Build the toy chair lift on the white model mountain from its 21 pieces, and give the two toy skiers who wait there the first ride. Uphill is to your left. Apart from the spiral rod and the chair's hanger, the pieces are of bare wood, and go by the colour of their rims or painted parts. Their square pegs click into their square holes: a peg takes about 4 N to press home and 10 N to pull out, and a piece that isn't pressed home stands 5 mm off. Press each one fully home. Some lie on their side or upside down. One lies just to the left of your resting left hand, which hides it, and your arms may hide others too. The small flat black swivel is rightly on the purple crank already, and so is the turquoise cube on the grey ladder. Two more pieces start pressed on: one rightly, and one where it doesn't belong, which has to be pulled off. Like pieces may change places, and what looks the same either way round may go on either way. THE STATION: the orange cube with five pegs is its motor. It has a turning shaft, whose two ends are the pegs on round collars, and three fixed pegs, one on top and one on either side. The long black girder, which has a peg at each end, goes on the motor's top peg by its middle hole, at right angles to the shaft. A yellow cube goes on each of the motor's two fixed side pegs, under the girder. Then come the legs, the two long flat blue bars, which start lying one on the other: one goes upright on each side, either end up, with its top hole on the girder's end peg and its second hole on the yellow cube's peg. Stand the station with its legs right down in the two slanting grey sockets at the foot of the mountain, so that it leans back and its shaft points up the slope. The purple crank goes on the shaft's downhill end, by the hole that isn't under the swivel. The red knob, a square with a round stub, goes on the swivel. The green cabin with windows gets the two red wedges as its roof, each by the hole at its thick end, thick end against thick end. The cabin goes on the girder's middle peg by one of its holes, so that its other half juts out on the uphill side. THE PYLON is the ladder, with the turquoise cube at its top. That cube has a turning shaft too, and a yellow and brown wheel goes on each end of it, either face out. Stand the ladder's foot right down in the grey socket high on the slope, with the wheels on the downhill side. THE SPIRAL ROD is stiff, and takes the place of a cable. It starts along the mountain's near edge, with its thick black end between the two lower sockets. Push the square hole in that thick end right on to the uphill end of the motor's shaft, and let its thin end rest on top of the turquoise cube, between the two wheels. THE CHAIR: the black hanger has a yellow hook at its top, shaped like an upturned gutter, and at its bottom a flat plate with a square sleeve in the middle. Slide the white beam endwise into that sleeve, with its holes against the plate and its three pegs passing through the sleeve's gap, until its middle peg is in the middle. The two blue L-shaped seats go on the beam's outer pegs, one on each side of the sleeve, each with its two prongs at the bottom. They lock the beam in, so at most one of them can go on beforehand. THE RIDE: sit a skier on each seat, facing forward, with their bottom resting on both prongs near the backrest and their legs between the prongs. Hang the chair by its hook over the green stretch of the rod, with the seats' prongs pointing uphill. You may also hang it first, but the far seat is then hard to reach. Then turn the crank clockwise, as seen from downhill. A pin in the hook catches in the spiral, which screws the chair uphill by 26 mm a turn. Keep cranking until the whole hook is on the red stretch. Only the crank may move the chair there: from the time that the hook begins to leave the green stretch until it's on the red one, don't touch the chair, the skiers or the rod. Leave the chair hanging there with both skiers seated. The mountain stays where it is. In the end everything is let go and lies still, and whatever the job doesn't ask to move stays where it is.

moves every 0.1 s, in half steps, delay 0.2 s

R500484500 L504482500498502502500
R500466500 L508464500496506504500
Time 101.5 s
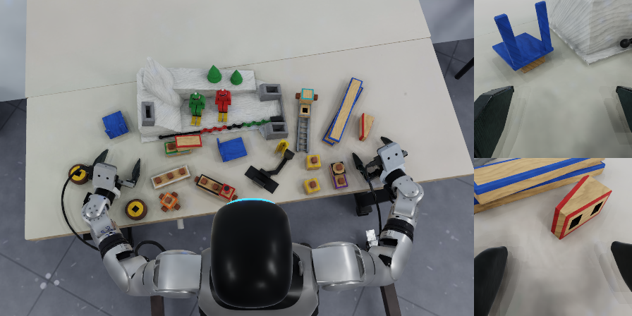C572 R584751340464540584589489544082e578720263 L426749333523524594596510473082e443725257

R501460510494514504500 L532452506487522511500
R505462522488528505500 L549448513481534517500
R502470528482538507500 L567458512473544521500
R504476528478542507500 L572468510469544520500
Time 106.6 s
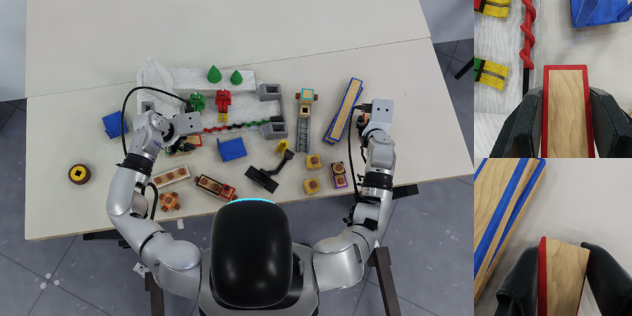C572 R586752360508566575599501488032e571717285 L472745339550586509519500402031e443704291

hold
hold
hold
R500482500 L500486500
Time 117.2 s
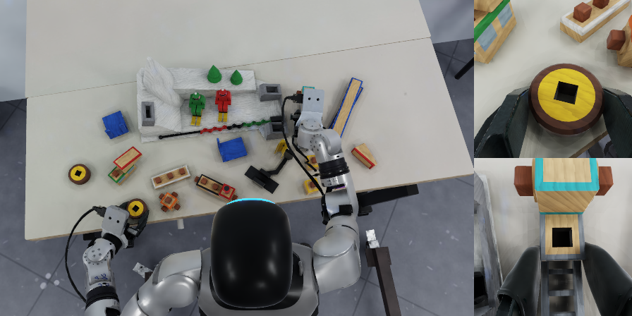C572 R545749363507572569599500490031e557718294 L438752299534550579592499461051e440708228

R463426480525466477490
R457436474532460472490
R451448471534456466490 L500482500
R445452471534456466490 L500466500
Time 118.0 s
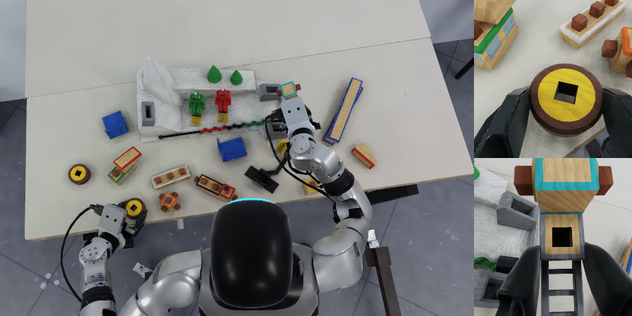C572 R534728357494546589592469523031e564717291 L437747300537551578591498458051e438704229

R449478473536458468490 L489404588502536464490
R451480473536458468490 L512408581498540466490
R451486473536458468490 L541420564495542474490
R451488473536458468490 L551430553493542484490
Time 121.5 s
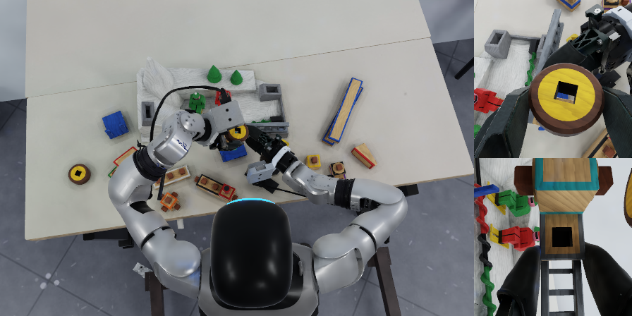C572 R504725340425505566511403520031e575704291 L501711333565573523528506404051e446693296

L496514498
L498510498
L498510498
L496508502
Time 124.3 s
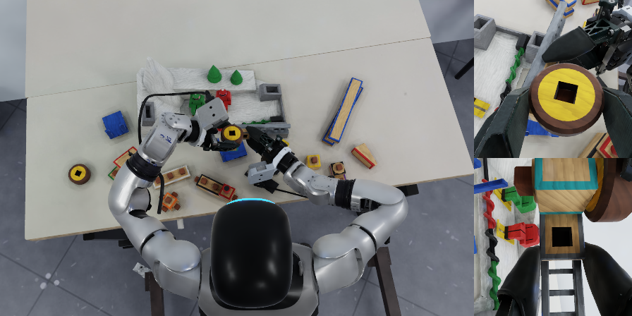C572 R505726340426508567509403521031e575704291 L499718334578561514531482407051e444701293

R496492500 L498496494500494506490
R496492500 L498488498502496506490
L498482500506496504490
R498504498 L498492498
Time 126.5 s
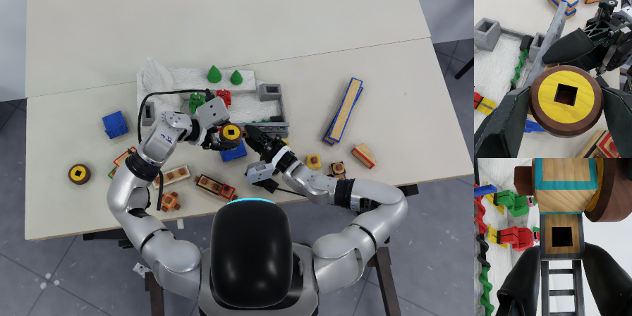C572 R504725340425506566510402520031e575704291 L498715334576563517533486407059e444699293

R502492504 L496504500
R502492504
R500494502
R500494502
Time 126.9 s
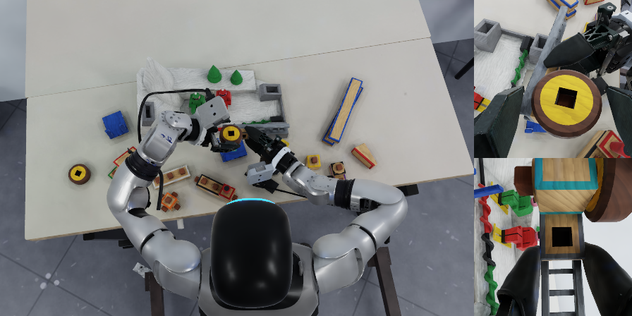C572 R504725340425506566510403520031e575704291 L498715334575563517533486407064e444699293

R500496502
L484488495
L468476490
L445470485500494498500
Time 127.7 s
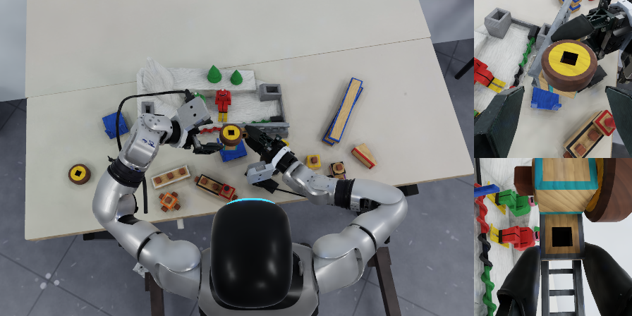C572 R504725340426505567510402519031e575704291 L487712331574563521539484409064e438696286

L413510485509470482500
L416504490513468485500
L412506491511466489500
L396508492512460493500
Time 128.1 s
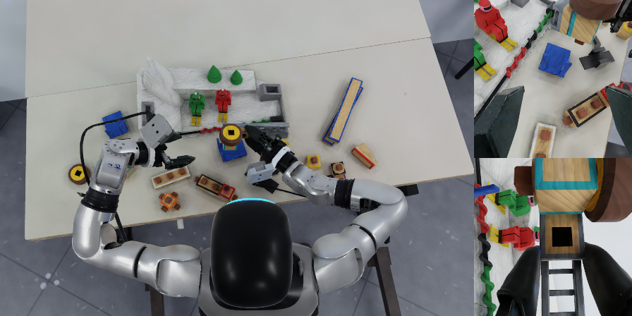C572 R504725340426505567510402519031e575704291 L470719326575558532554476419064e430699270

L380514492510454497500
L363522487508450504500
L355528486505448510500
L355536482503450516500
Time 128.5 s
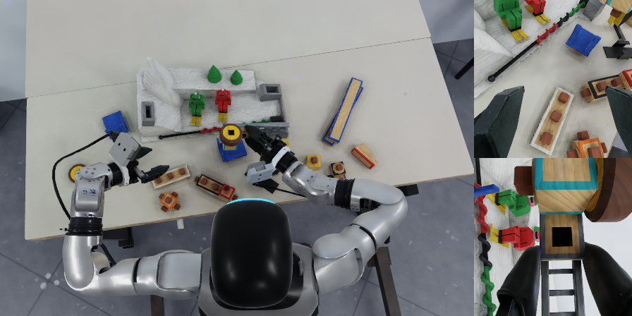C572 R504725340426505567510402519031e575704291 L452725322567555550571474435064e428700257

L357542478499452518500
L359546474495454524500
L359548470491456526500
L369548469489460525500
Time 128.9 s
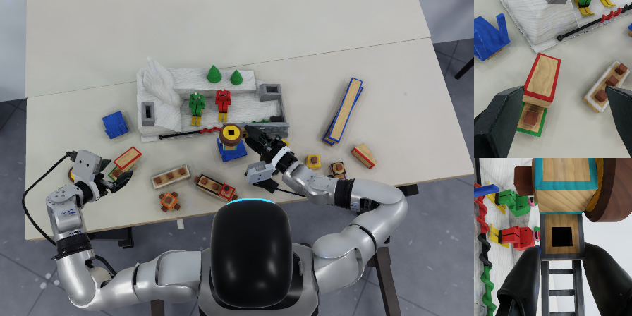C572 R504725340426505567510402519031e575704291 L428732319545559567589480458064e429703251

L380548468487464523500
L399546471487472523500
L411542471485478521500
L445528477489488515500
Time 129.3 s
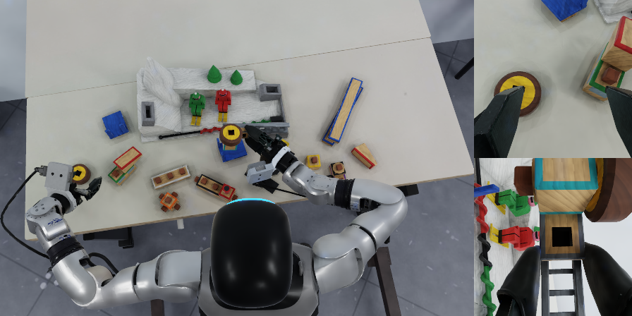C572 R504725340426505567510402519031e575704291 L407739315521566573598491480064e429704252

L471518480489494509500
L491510485492498504500
L494508492494500502500
L494506492
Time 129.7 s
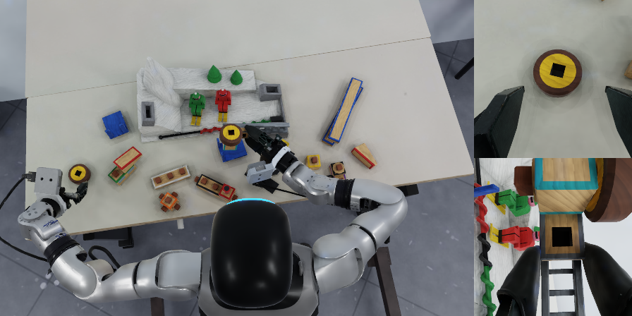C572 R504725340426505567510402519031e575704291 L399742313511569571599498488064e429704254

L494506492
L498502494
L498502496
hold
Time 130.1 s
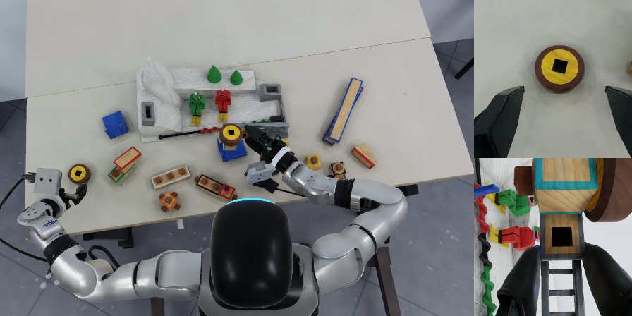C572 R504725340426505567510402519031e575704291 L398743313510571570599498488064e429704255

hold
hold
hold
L499512512500498500500
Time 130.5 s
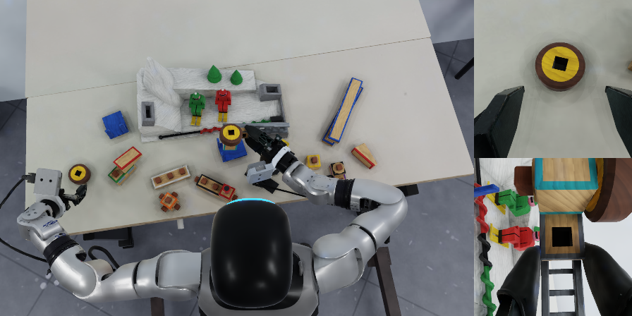C572 R504725340426505567510402519031e575704291 L398743312510571570599498488064e429704255

L499522524
L499524520
L500532508
L502530508
L503526512498498500500
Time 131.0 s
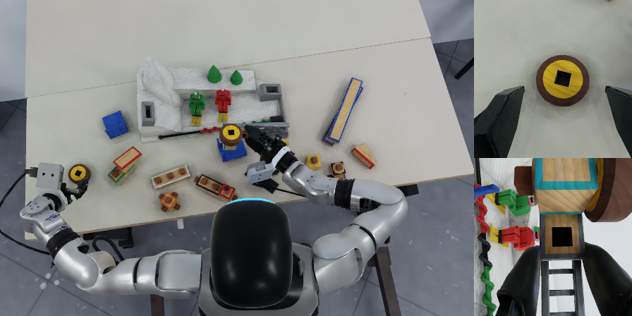C572 R504725340426505567510402519031e575704291 L398745316510570571599498488064e429705259

L502524508
L502520504
L502516508
L504518508
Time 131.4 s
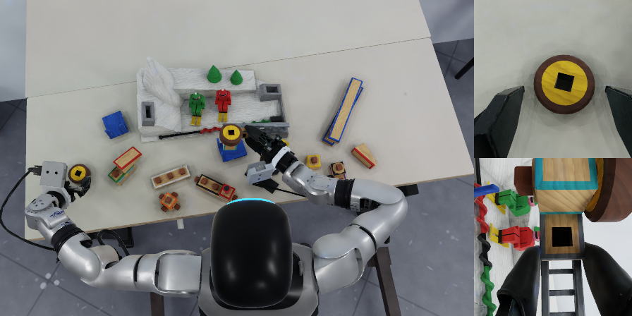C572 R504725340426505567510402519031e575704291 L398748318509571570599499489064e430706262

L503518510
L506518506
L504514502
L504510500
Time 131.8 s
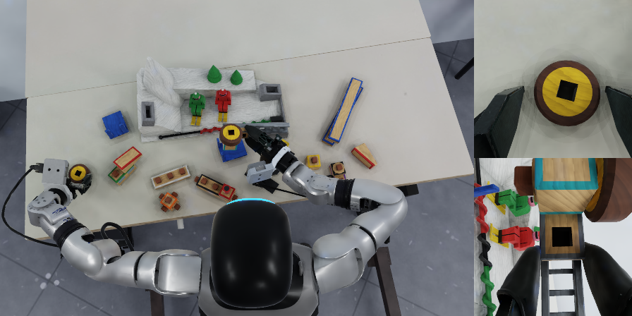C572 R504725340426505567510402519031e575704291 L398750320508570570599499489064e431707265

L504506500
L506506500
L506506502500502500473
L506502504500502500473
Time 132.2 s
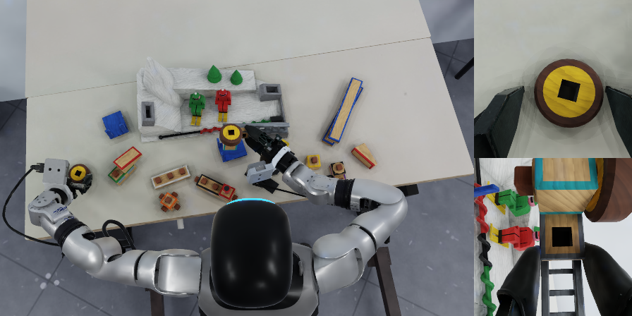C572 R504725340426505567510402519031e575704291 L398751320508571570599499489064e431707266

L504502502500502500484
L504502502500500500487
L502500500500500500487
L502500500500500500487
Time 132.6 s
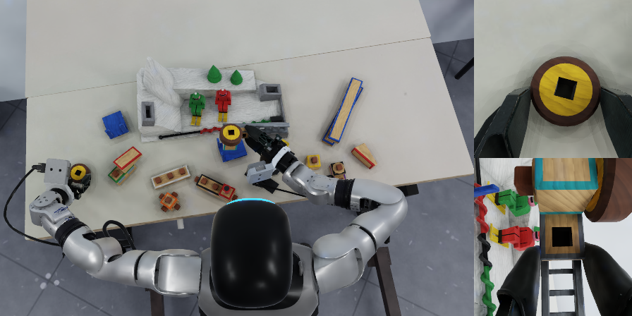C572 R504725340426505567510402519031e575704291 L398751320509571570599499489051e431707266

hold
hold
hold
hold
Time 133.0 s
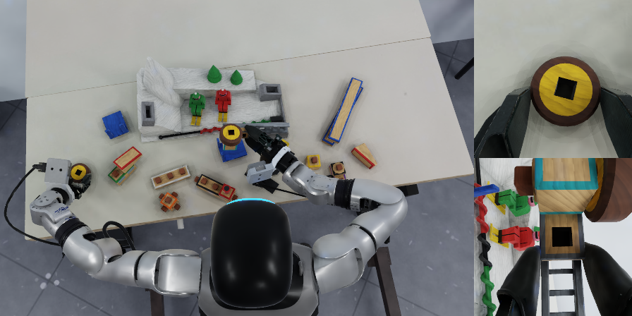C572 R504725340426505567510402519031e575704291 L398751321508571570599500488051e431707265

R488502495480498501490 L500484500
R476502491460496502490 L500466500
R467502484444494503490 L510442501506504506490
R467504484438494503490 L520424507513508511490
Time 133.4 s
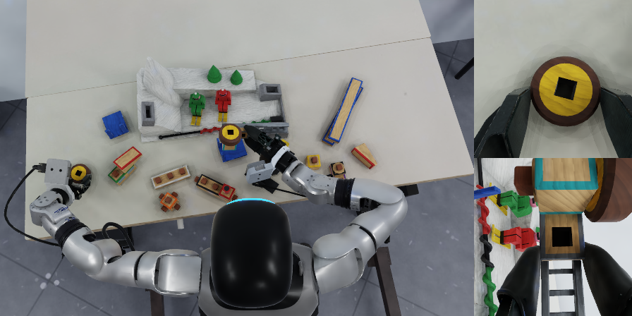C572 R503725340425509566510404524031e575703292 L399751320509572569599499489051e431707264

R465506482436494503490 L543416512525518519490
R463506482436494503490 L559408519537524524490
R463506480434496502490 L575404518546532533490
R465508482434496502490 L583398518552536537490
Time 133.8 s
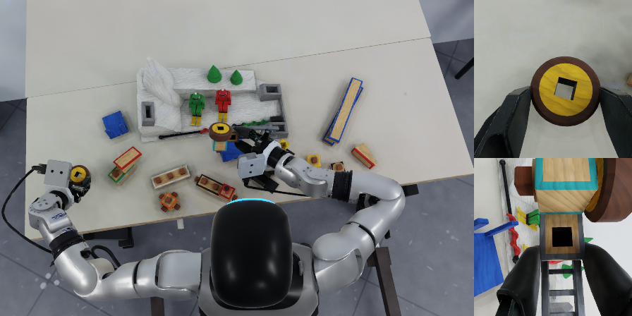C572 R497725337423529556510418556031e573701295 L402743317507570571598506483051e430705254

R469508484434496500490 L587402515554538541490
R469508486434496500490 L588408511552538545490
R467506486434496500490e461502522 L588420505550538547490
R467506484434496502490e457504522 L588428501550538547490
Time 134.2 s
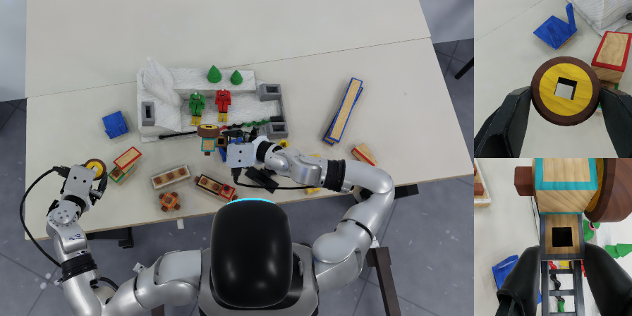C572 R490726334421547539508445583031e568700300 L417730318512552584591529469051e433707241

R469504486436498503490 L590440499548538547490
R471502488436498503490 L590448497548536547490
R467502484436496503490 L594460495546538547490
R469502484436496503490 L595470491544538544490
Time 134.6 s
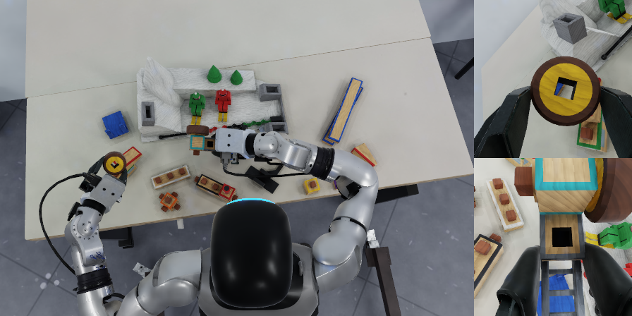C572 R483727330419557514506484599031e559700304 L434718318522528593569563465051e438712234

R471502486442496501490 L597478491544538544490
R475500489448498501490 L597484489544538544490
R486498493468498500490 L597492489542538544490
R496498496482500501490 L599500487542538542490
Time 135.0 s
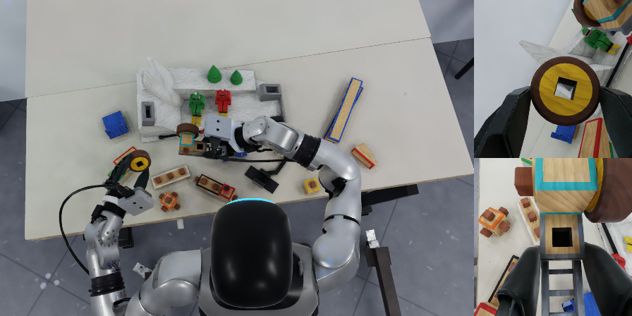C572 R478727328419558495504514599031e552698307 L447714317535513593546584471051e441716233

R500498496494500502490 L597508487540538542490
R498496494 L597516487540538542490e515528523
R496496494 L570522504526528529490
R498496494 L543526522515516519490
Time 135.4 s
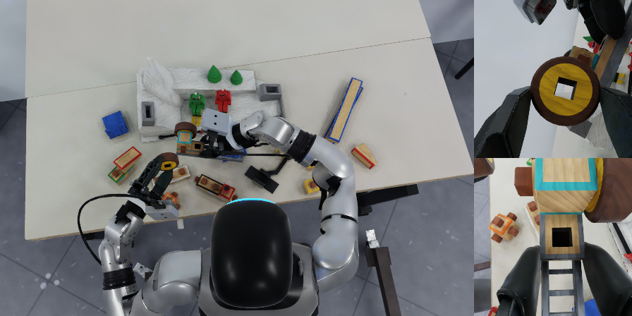C572 R477728328419558490504523597031e549698307 L464712316552500585519598488051e444721236

R498496496 L519520519504506506490
R498498498 L510514509
L504508498
L502504498
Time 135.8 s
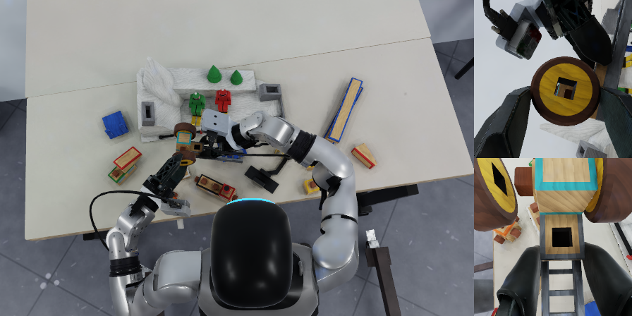C572 R477727328418557489504524597031e549698307 L471715319560499580507600497051e445724241

hold
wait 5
L496506500500502500490
L492514498498504500490
L494514502
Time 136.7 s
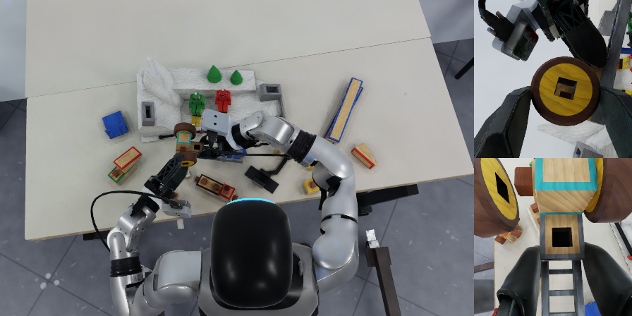C572 R477727328418557489504524597031e549698307 L471716319561499580507600496051e445724241

L498506506
L499502510
L501502510
L499500510
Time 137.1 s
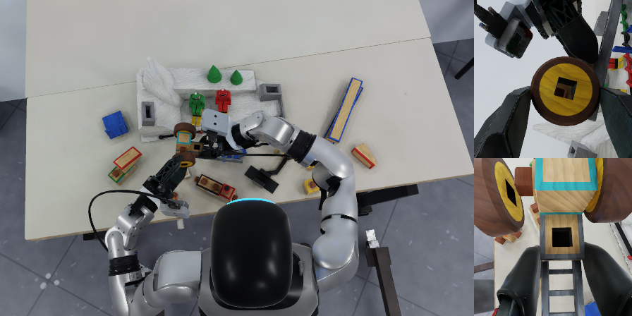C572 R477727328418557489504524597031e549698307 L470718319562499579508600495051e445724242

L500498508
L496494508
L496490508
L494486508
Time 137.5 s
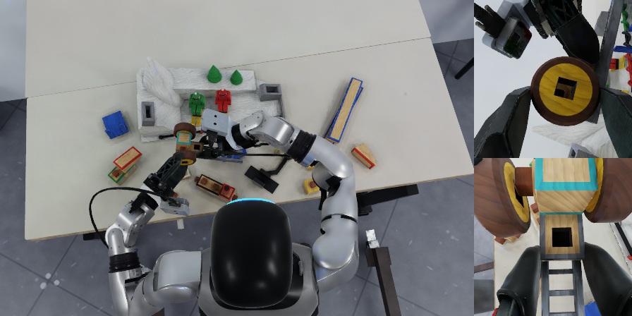C572 R476727328418557489504524597031e549698307 L470718320562499578507600495051e444724243

L490482507
L487482509
L485480509
L487482509
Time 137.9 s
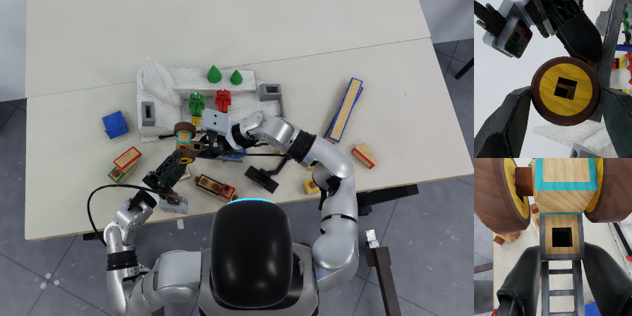C572 R476727328418557490504524597031e549698307 L470717321563501578506600494051e443724244

L488484507
L492488508496502496490
L492490508488508495490
L494492506480510495490
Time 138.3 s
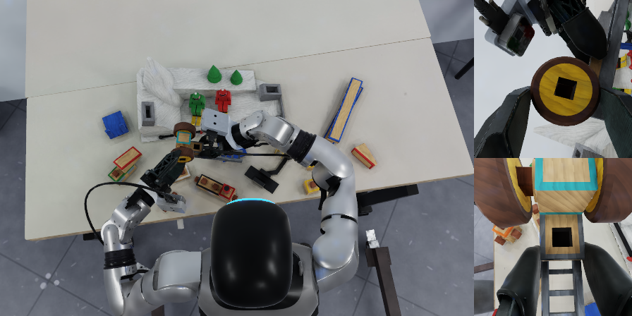C572 R476727328418556489504524597031e549698307 L469716321564502577506600493051e441722245

L496494504478512493490
L498496504480510493490
L498498504480512493490
L501504512488508493490
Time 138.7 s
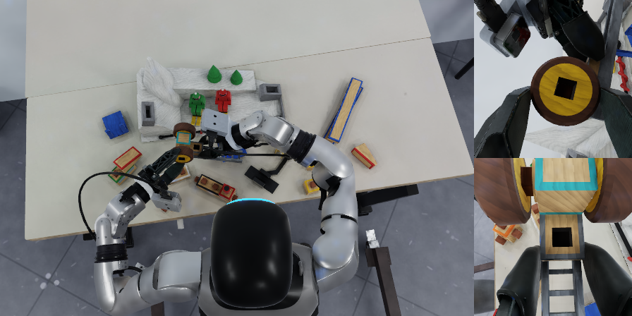C572 R476727328418557489503524597031e549698307 L469716321569509571506598481051e437718248

L503508520494506496490
L503510524500502492490
R496496492 L501512524501502490490
R495496490 L499510520500502492490
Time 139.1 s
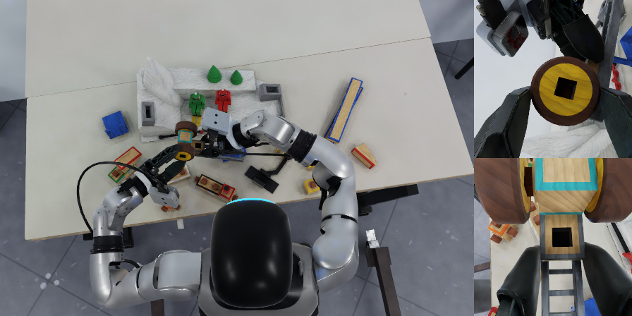C572 R477728329419558491506523597031e549698307 L470717323574511567509596475051e436717252

R493494490 L499510516
R493494488498494504490 L497506512500502508490
R493492488498494504490 L495504510499502518490
R491492487498494504490 L496504508499500514490
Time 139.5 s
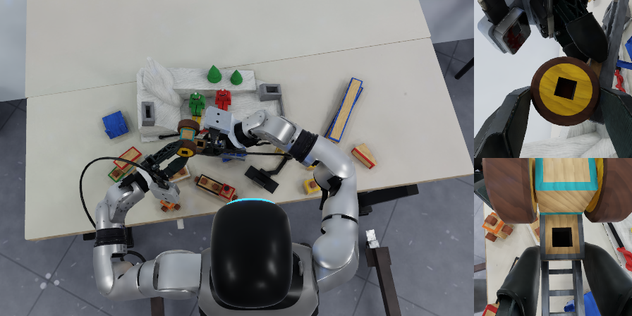C572 R478728330419559493508523597031e549698307 L471718326576506565513596476051e436718255

R491492487498494504490 L494502506498498506490
R491492487498494504490 L492498500498494502490
R491492487498494504490 L492496494498492502490
R491490489500494504490 L490492491498490502490
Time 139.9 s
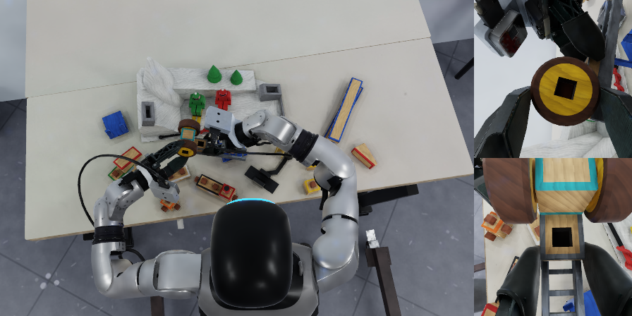C572 R479729330420559493508523597031e549698307 L471718326577510563508597476051e436717256

R492490494 L492492496500492500490
R494492498 L494490496500494502490
R498494502 L494492494
R498496502 L495490490498496504490
